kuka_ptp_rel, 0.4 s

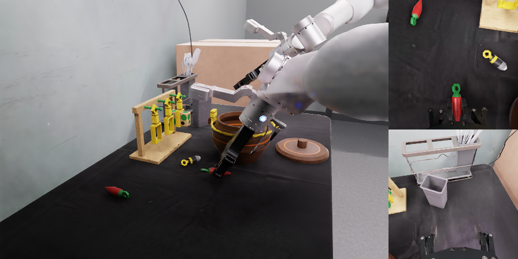R joints 91 48 -111 -109 119 -2 -66, 542 -216 161, 76 -14 -64, -16 -99 3, 70. L joints -66 39 92 -100 -123 6 72, 479 166 40, 49 11 -87, 22 -98 0, 17. Camera 275 695 364, 42 -83 -37, -90 -44 -2

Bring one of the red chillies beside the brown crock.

R: GRIP(70.6)
L: PTP_REL {A1 -1.51, A2 -0.70, A3 5.76, A4 -6.56, A5 -0.33, A6 -10.19, A7 4.58}
L: GRIP(0.0)
